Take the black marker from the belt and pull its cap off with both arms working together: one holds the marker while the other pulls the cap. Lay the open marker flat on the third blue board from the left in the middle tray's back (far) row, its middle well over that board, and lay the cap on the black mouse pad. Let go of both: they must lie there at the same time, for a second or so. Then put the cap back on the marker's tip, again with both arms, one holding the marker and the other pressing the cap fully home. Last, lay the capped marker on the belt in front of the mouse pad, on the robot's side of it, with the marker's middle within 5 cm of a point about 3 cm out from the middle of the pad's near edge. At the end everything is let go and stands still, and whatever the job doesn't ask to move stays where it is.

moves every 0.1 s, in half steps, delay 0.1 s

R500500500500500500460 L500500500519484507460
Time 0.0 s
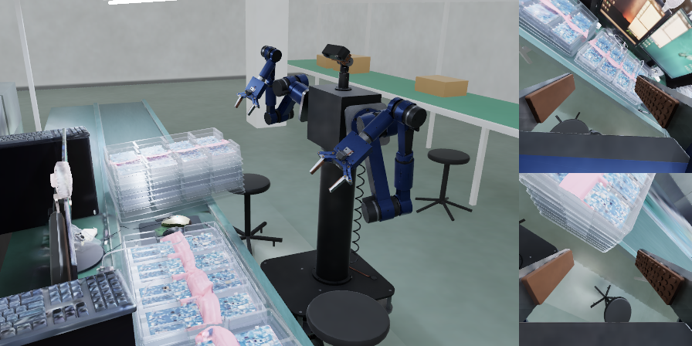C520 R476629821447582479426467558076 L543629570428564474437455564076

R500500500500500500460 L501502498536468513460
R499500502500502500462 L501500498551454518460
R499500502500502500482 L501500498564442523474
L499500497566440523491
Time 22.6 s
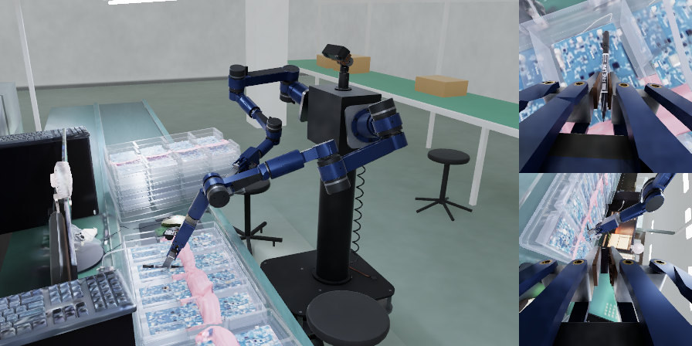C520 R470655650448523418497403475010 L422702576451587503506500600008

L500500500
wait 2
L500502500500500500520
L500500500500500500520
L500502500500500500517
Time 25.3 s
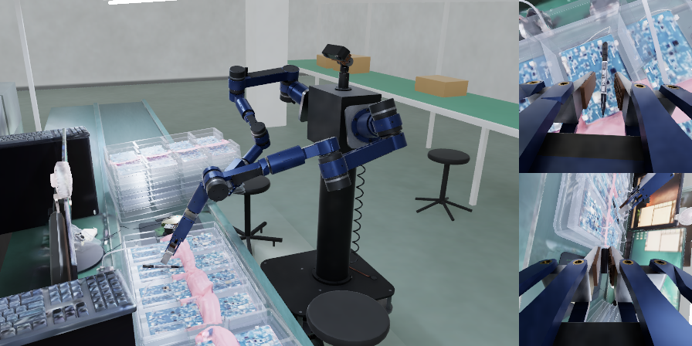C520 R453683659443552436453416474010 L422696576451587503506500600026

R459588538500536451491
R462580535497540450491
R468570529494542451491
R472558524490542452491
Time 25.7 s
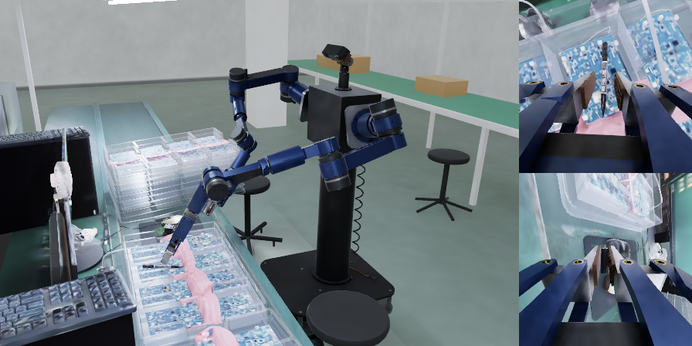C520 R445700666451571450419441495010 L422696576451587503506500600026

R477548517486542455492
R474538512488542457491
R473528503484540460491
R473518499483538464491
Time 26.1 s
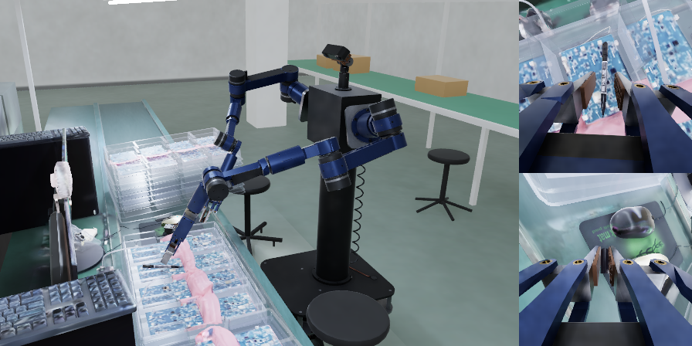C520 R440709669461580455408469524010 L422696576451587503506500600026

R473512499485534469491
R476506496485530476492
R480502495488524481492
R482500496492516487491
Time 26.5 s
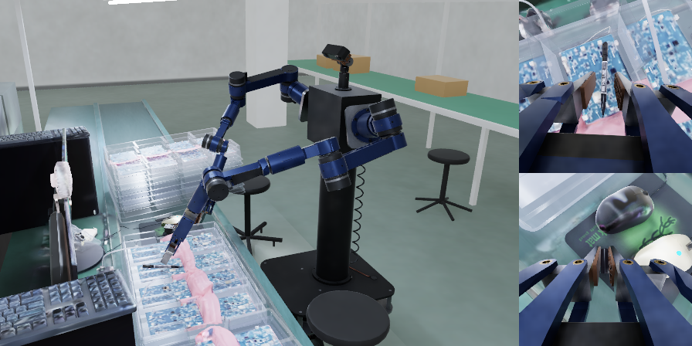C520 R435711668468583454414495550010 L422696576451587503506500600026

R490500499494510492491
R497500501497504497492
hold
hold
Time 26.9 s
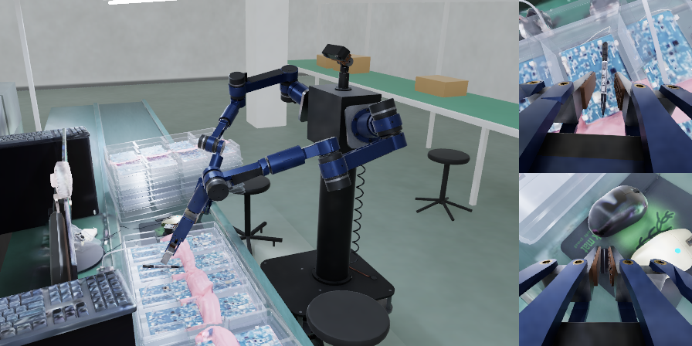C520 R433710667469583453416499554010 L422696576451587503506500600026

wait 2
R498502499
R500504500
R500506500
R498506499503500499491
R500506500
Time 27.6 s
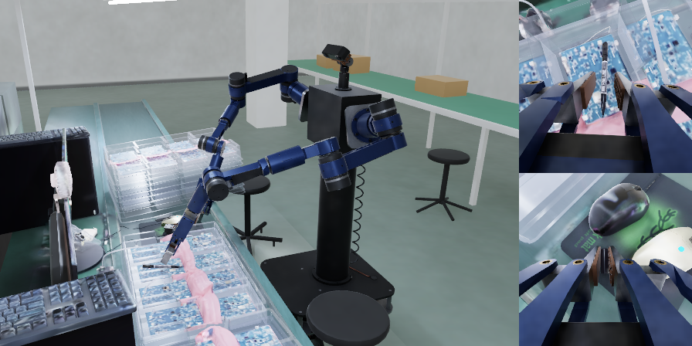C520 R433711667469583453416500554010 L422696576451587503506500600026

R501504498
hold
R500504500
R500504500
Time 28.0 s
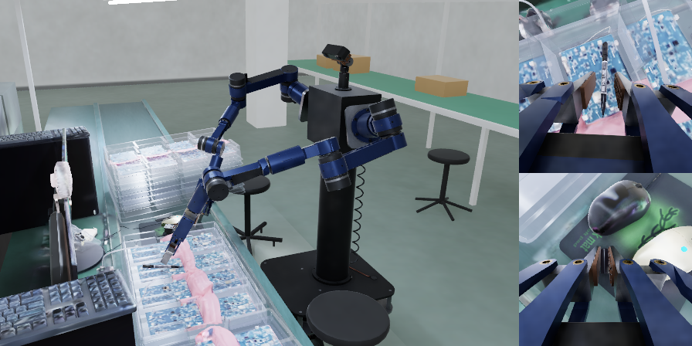C520 R433712667470583454416500554010 L422696576451587503506500600026

R500504500
R500506500
R500506500
R501504498
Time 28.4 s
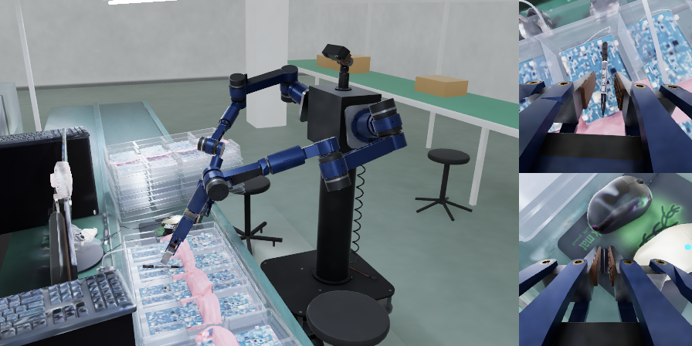C520 R434713667470583454416500554010 L422696576451587503506500600026

hold
R500504500
R500504500
R500506500
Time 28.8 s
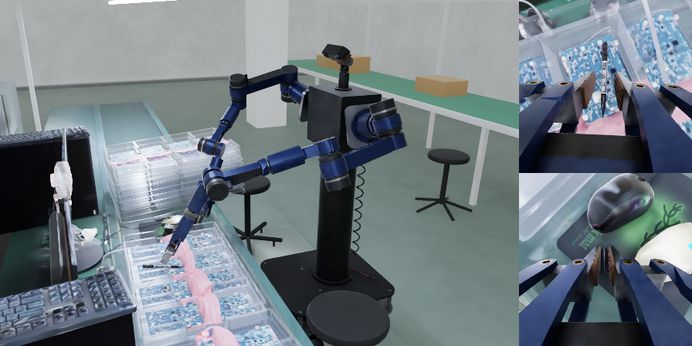C520 R434714667470583454416500554010 L422696576451587503506500600026

R500500500
R500500500
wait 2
R500500500500500500519
R500500500500500500519
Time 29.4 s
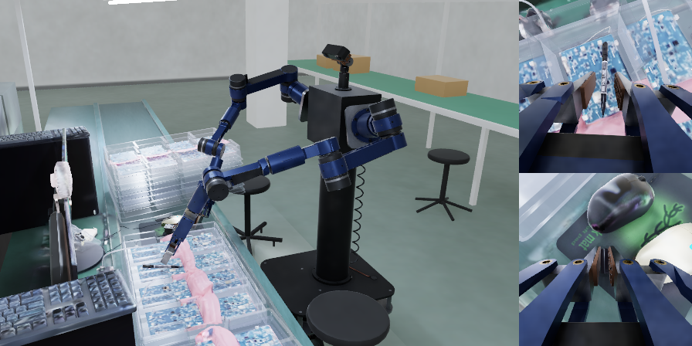C520 R433714667470583454416500554011 L422696576451587503506500600026

R500502500500500500516
hold
hold
hold
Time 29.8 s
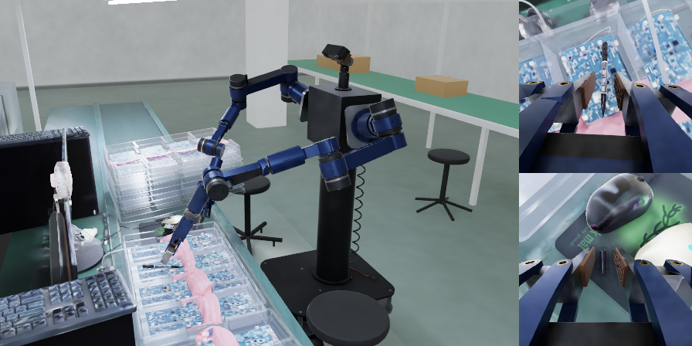C520 R433714667469583454416499554027 L422696576451587503506500600026

hold
R500478500
R500456500
R498470499
R496492499
hold
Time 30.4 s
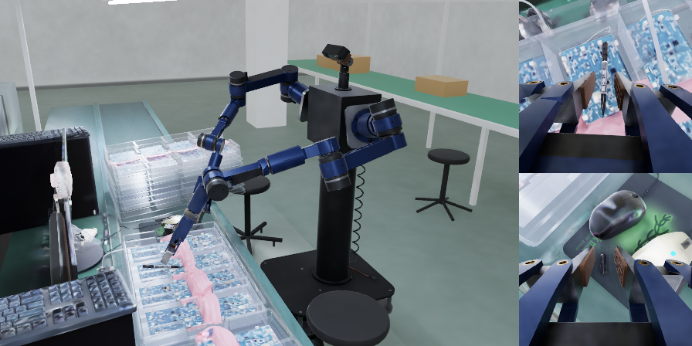C520 R433709667469583454416499554027 L422696576451587503506500600026

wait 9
R502510501 L504512499
R504520499 L510522497
R503518499 L508518496
R503518499 L503518497
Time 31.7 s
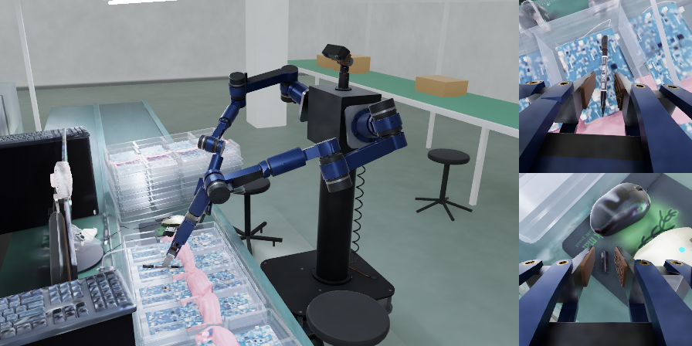C520 R434711667470583454416499554027 L423699576451587503506500600026

R500522500 L500524500
R500514500500500500473 L500514500500500500473
R502504501500500500473 L499504502500502500473
R502500501500500500484 L500500500500500500484
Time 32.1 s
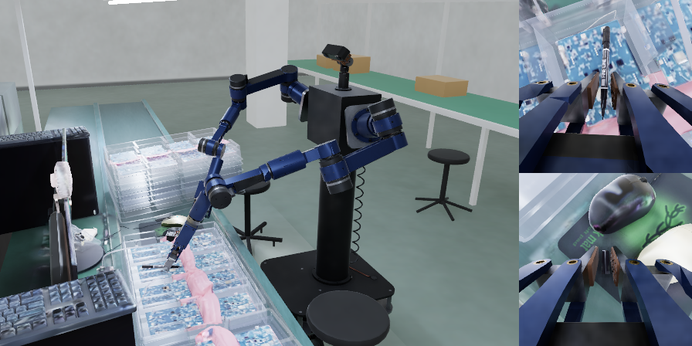C520 R434714666470583453416500554013 L423702574451587502506501600012

R500500500500500500491 L502500501500500500493
R500502500500500500491 L500500500500500500493
R500502500500500500491 L500500500500500500493
R508486496 L500480500
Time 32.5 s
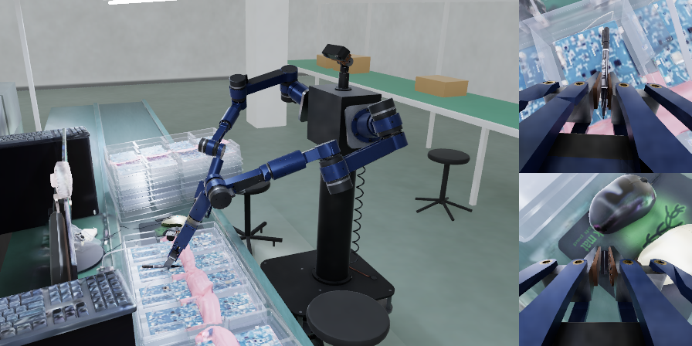C520 R434714666469583453416500554010 L423702575450587503506500600008

R517472493 L500460500
R523460489499496508491 L501450504502502501493
R526452486501490515491 L502444507
R527448484505484523491 L505446517503508499493
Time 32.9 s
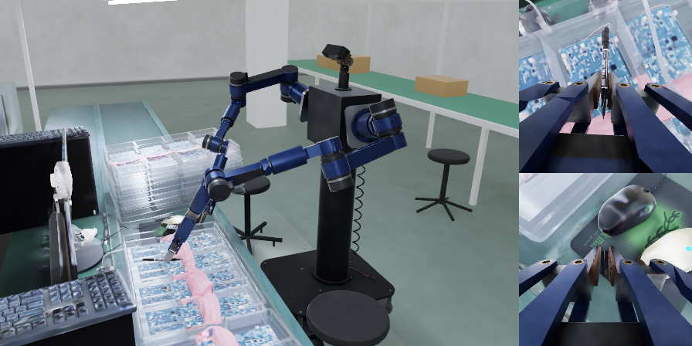C520 R439708665467582453414495552010 L424693577451587505507499600008

R526448486506480530491 L510448527504512499493
R526454486506478532491 L509454529506512500493
R524456487504478531491 L511458527506514500493
R526458488504478531492 L511460529506512500493
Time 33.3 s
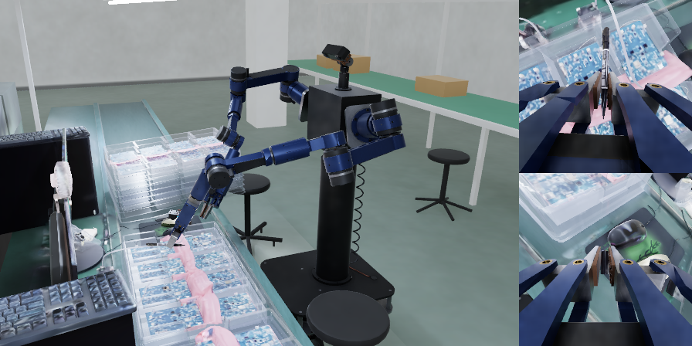C520 R444699663457576451411475539010 L426685582453587512516496599008

R526458486506478532492 L510460527504510499493
R524458485506480532492 L509460529504512501493
R524458487506480532492 L511462529504512501493
R526458488506478532492 L511462527506512500493
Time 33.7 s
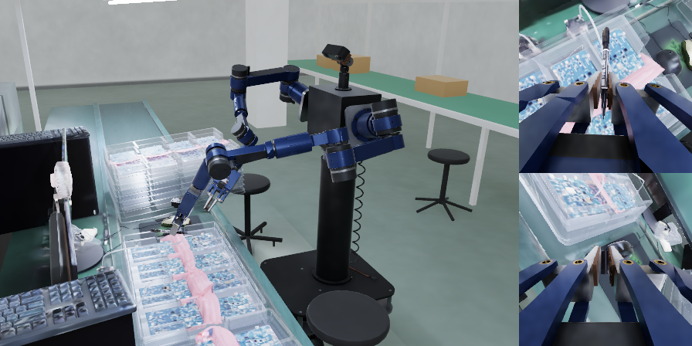C520 R449688660446565447417450522010 L429676589454587520526492596008

R526458486504478529492 L510462527506512500493
R526458486506478532492 L510462527504510499493
R526460488506480532492 L510464525504512499493
R527460489504480529492 L510464527504512499493
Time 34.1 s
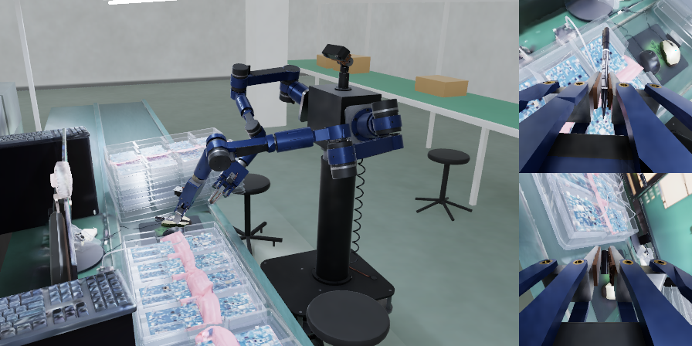C520 R453680657441555441427432508010 L431669595457586527534488593008

R526458486506478530492 L509464529504510499493
R524460487506478532492 L508466526504510499493
R524460487504480531492 L508466524504510499493
R525462490506480530492 L510466527506512502493
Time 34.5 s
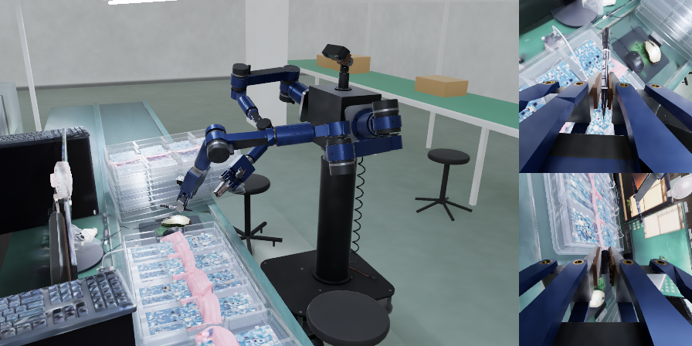C520 R460669654440542432449415493010 L434660601460585534542484589008

R525460490506480530492 L510466527506512502493
R526458488504480531492 L508466524504510499493
R526460488504478531492 L508466526504510499493
R522464491506478530492 L506470524504510499493
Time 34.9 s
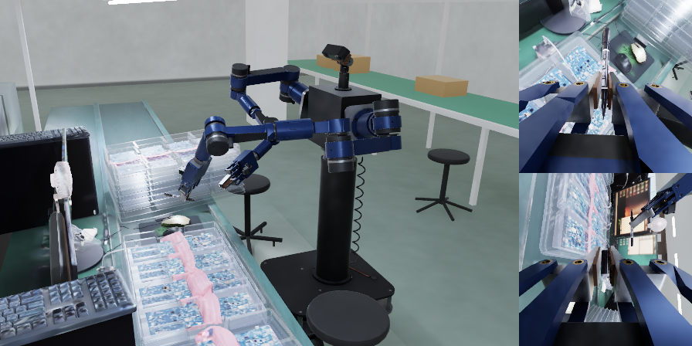C520 R464661651442532425470406483010 L435654606463584540549481585008

R518466492506480530492 L507472522503508499493
R515472493503484527492 L506478519502506501493
R512480496503486522492 L505482515504506501493
R505490498502492511492 L504490506
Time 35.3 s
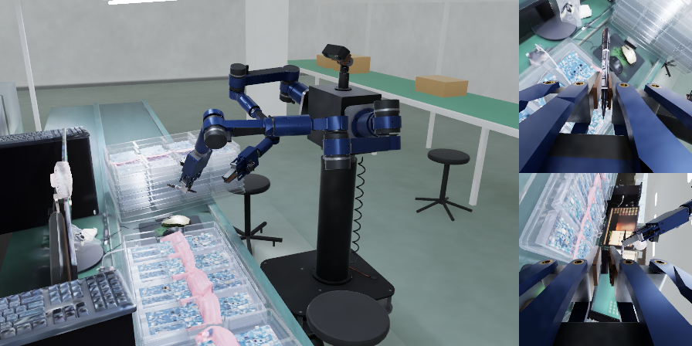C520 R469654650447523418494403477010 L437648611466583544554479581008

hold
hold
hold
L516508580507520498493
L570518750522564497493
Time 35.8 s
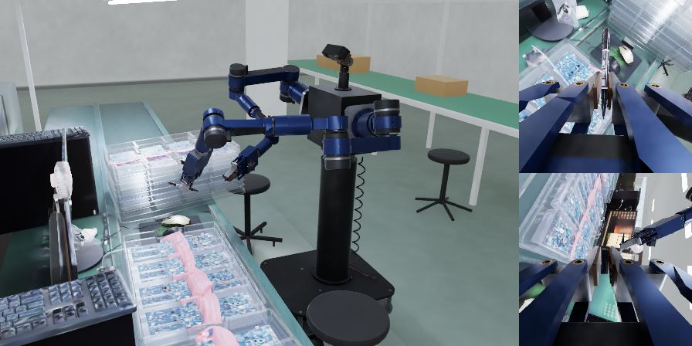C520 R469654649448522417497403476010 L438648614467582547557477579008

L560516695518548498493
L591508704523552495493
L610498717529560497493
L563502616514530496493
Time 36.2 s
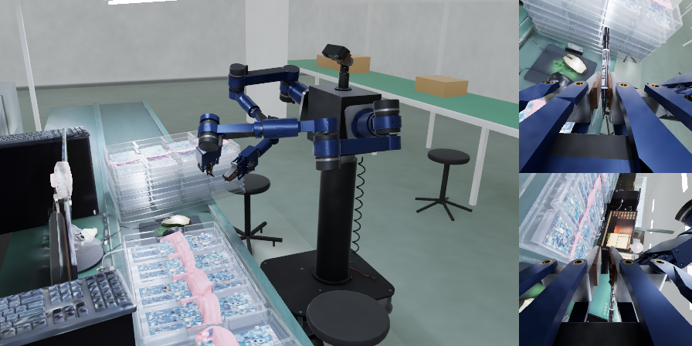C520 R469654649448522417497403476010 L459649669499569572586464536008

L509500516
hold
hold
hold
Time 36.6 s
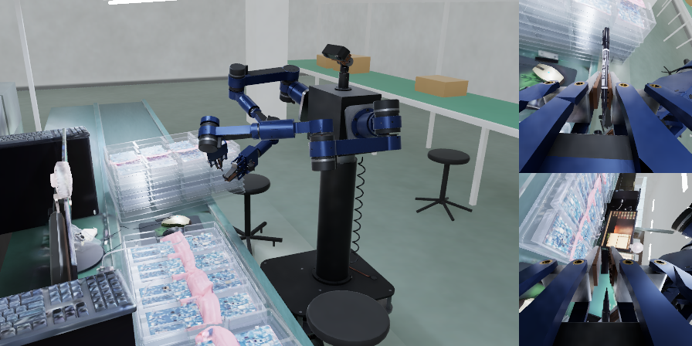C520 R469654649448522417497403476010 L460649671501569573586463534008

hold
R500496506498502499492
R500490517496508501492
R500490517496510501492
R504496508
hold
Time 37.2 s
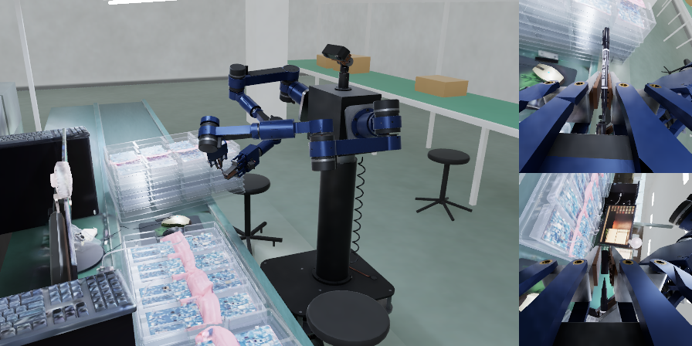C520 R469652652444520420496403478010 L460649671501569573586463534008

hold
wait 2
R495498507
R493498514
R492498516
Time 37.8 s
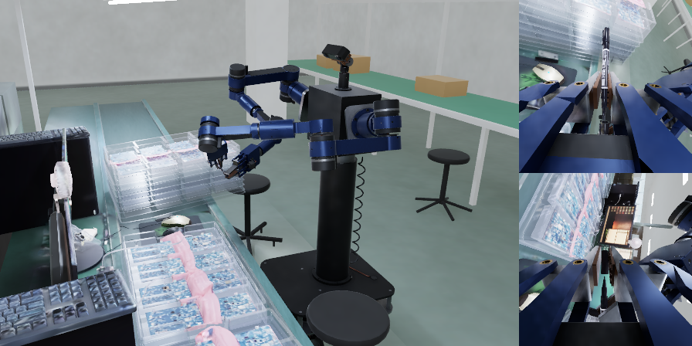C520 R469652653444520419496403478010 L460649671501569573586463534008

R494498511
R495498509
R494498511
R494498511
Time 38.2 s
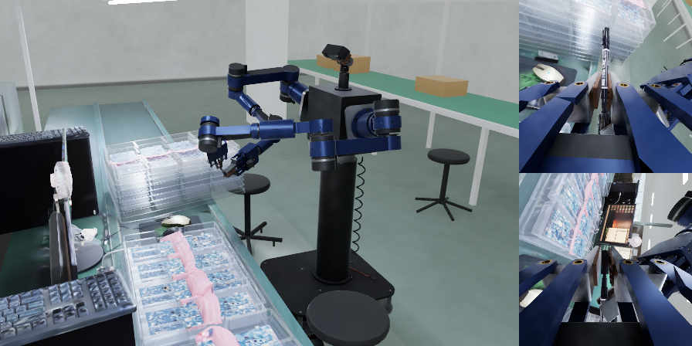C520 R467651656444520419496402478010 L460649671501569573586463534008

R494498511
R495498509
R495498509
R497498508
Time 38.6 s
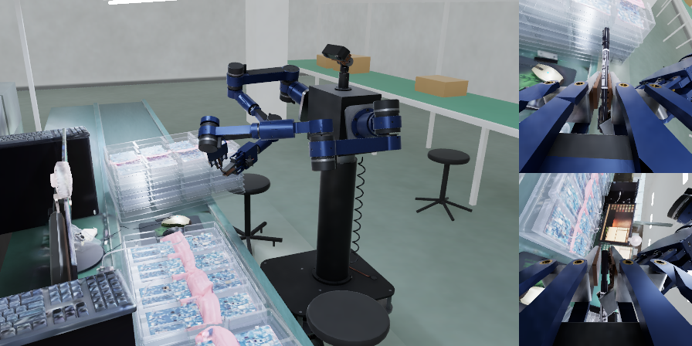C520 R466651658444520419496402478010 L460649671501569573586463534008

R499500504
R497500503
R496498505
R495498507
